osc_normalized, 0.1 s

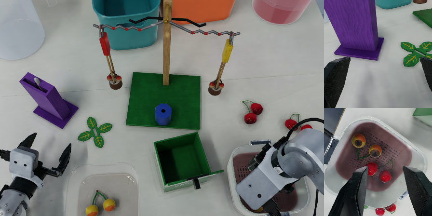R 196 -236 123, 2 8 -100, 82 56 6, 41. L 332 204 56, 91 -33 -23, -36 -93 -9, 82. Camera 80 -32 682, 45 -4 -89, -9 -100 0

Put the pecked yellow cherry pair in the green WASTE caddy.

[-0.005, -0.005, -0.034, -0.012, 0.005, -0.004, 0.06, 0.000, 0.000, 0.000, 0.000, 0.000, 0.000, -1.00]
